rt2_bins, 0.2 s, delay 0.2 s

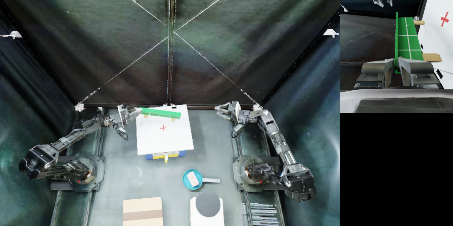R 253 -243 309, 29 86 -42, -14 -40 -91, 39. L 262 150 285, 32 -94 -10, -11 6 -99, 5. Camera -223 18 1238, 45 -2 -90, 0 -100 2

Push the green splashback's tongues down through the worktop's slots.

0 128 128 128 128 128 128 89 140 127 126 127 120 142 255
